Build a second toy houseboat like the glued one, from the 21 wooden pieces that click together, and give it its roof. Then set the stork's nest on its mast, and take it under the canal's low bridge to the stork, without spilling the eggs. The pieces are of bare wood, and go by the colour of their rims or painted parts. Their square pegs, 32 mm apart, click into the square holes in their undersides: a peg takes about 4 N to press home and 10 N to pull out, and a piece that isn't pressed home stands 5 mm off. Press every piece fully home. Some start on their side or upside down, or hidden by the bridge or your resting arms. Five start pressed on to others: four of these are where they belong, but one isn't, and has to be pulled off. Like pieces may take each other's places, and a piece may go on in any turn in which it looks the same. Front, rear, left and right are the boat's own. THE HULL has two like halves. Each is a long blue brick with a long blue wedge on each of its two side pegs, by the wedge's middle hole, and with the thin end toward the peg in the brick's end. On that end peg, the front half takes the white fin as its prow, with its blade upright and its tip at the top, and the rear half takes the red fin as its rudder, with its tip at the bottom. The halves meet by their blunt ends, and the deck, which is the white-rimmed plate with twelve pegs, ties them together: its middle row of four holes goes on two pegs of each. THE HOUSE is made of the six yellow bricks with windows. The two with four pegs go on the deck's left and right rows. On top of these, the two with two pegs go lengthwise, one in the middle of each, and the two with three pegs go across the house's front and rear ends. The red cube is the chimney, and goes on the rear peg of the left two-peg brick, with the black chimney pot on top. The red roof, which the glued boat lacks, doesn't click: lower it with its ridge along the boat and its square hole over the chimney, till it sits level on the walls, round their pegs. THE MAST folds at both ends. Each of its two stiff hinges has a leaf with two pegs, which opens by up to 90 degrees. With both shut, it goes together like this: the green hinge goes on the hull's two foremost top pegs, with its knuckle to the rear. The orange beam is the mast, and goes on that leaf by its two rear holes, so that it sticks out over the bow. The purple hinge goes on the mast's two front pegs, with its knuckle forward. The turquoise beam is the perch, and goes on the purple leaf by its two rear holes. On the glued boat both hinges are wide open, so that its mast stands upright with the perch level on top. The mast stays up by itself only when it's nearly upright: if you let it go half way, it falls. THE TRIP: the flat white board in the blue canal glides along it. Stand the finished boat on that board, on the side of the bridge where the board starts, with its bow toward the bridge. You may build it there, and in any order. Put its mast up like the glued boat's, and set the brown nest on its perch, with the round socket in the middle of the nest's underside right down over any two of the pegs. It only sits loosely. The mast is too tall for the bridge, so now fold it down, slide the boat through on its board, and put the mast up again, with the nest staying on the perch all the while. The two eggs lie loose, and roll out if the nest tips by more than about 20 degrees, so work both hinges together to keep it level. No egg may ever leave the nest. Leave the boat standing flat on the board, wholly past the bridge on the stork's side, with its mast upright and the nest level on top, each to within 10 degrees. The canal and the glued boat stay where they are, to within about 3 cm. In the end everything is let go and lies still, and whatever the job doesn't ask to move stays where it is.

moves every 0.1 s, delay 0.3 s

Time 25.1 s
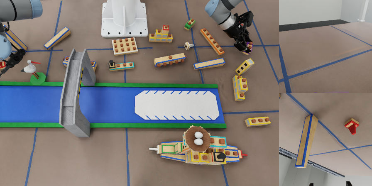C564 R355651380437554555445519418057 L660685406580546461457498410064

R531509537492484501500 L500512499
R518509539491483503500 L499508499
R508509540489483504500 L499505500
R499511537489482503500 L499503500
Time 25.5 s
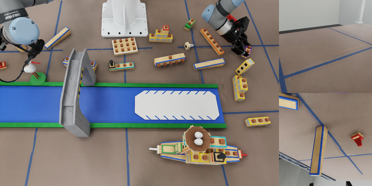C564 R370653386431559542459516410057 L660691405581542460456500410064

R493512534489482501500
R488515528490482499500
R484518523491482496500
R481520517493482494500
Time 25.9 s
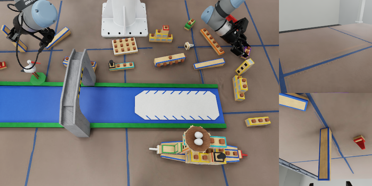C564 R371655395424559526472507404057 L660692405581542460456500410064

R479521513495482492500
R478521510496482491500
R477521507498482490500
R479518505499484490500
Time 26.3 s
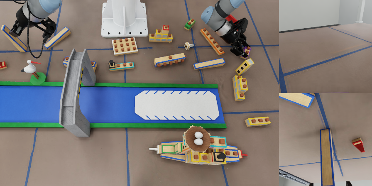C564 R367659400423562512485501401057 L660692405581542460456500410064

R482515504499486490500
R488510503500490493500
R492506502500493495500
R496503502500496497500
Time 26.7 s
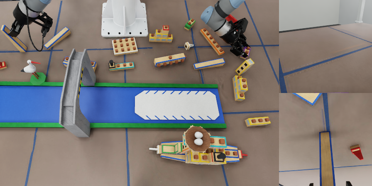C564 R362664402427568500500499400057 L660692405581542460456500410064

R498501501
hold
hold
hold
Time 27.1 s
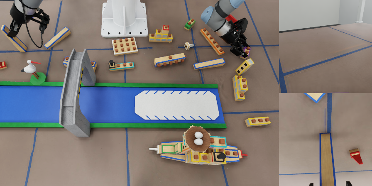C564 R359666402430572495507499400057 L660692405581542460456500410064

hold
hold
L500500500500500500520
L500500500500500500520
L500500500500500500520
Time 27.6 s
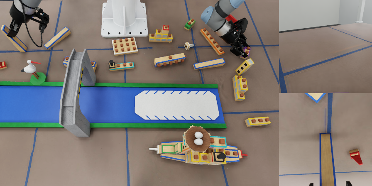C564 R359666402431572494507499400057 L660692405581542460456500410064

L500500500500500500520
L500500500500500500517
hold
hold
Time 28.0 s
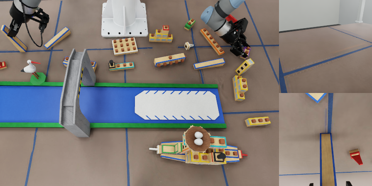C564 R359666402431572494507499400057 L660692405581542460456500410074

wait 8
L495497503
L489494505
L477487512503504501500
L467482517506507503500
L473483515514517505500
